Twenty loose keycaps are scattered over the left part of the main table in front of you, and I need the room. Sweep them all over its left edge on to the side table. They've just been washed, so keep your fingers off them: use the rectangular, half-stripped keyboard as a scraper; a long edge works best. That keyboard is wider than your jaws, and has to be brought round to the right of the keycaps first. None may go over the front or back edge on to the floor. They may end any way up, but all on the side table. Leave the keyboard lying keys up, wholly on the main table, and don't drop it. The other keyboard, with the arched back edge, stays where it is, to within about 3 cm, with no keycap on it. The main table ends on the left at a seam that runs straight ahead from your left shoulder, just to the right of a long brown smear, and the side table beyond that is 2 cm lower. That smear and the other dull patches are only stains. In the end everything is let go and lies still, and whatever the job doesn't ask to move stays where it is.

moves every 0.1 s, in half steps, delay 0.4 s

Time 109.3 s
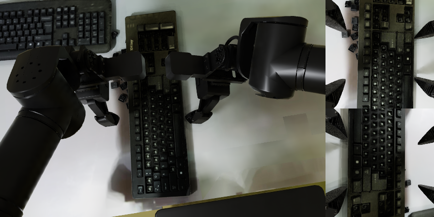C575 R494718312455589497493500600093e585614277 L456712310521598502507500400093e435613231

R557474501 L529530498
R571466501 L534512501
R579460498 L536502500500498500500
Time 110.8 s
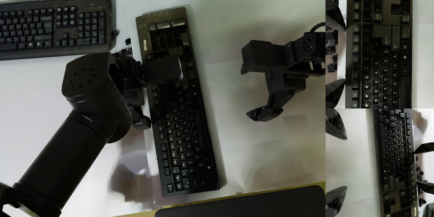C575 R528703309455589497493500600093e625608280 L473719310520598503516500401093e442619232

hold
L490488498
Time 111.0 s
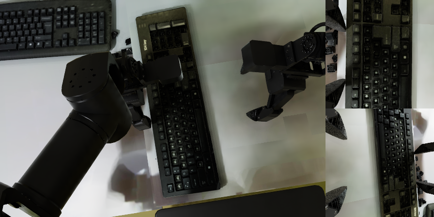C575 R528703309455589497493500600093e625608280 L474719310520598503516500401093e442620232

L478476497
L456448495
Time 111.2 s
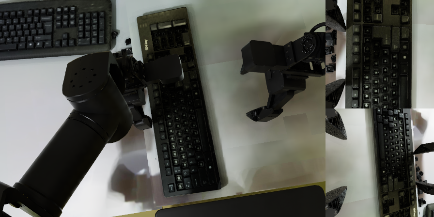C575 R528703309455589497493500600093e625608280 L474719310521598503515500401093e442620232

L438428492
L440434497
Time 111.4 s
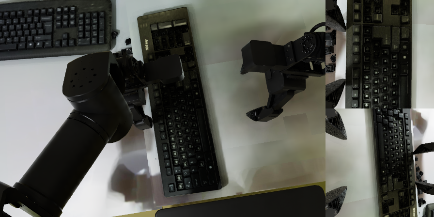C575 R528703309455589497493500600093e625608280 L475718310521598503515500401093e441619232

L451450501
L472474500
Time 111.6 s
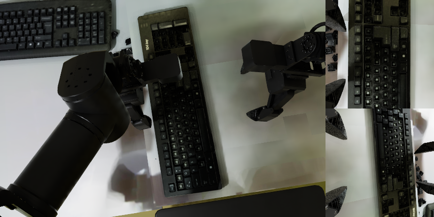C575 R528703309455589497493500600093e625608280 L473714309522597502514499401093e438617230

L482490501
L490498500
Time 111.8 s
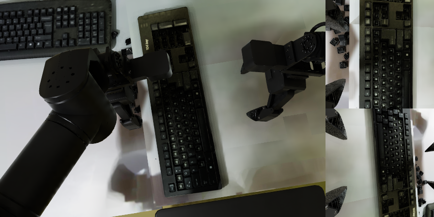C575 R528703309455589497493500600093e625608280 L467707308522598503515500401093e435614228

L490498500
L490500500
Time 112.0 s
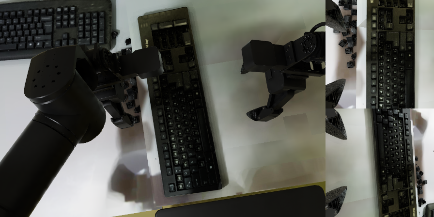C575 R528703309455589497493500600093e625608280 L465704308522598503515500401093e433612228

L490500500
L490498500
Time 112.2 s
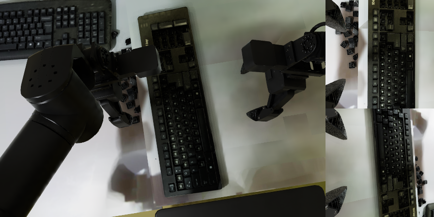C575 R528703309455589497493500600093e625608280 L465704308522598503515500401093e433612227

L490498500
L490498500
L490498500
L490498500
L492500501
L494500501
L496500499
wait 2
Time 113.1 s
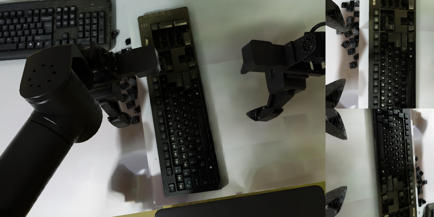C575 R528703309455589497493500600093e625608280 L464704308521598503515500401093e433612227

hold
hold
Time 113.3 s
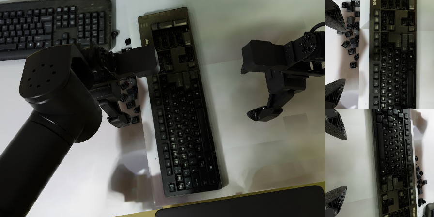C575 R528703309455589497493500600093e625608280 L464704308521598503515500401093e432612227

hold
hold
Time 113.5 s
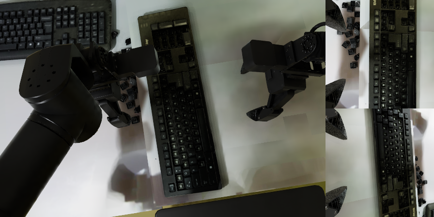C575 R528703309455589497493500600093e625608280 L464704308521598503515500401093e432612227

hold
hold
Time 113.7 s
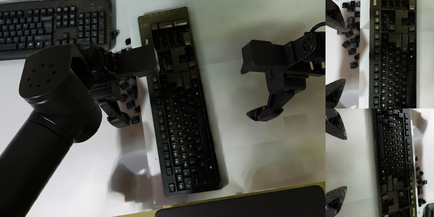C575 R528703309455589497493500600093e625608280 L464704308521598503515500401093e432612227

hold
hold
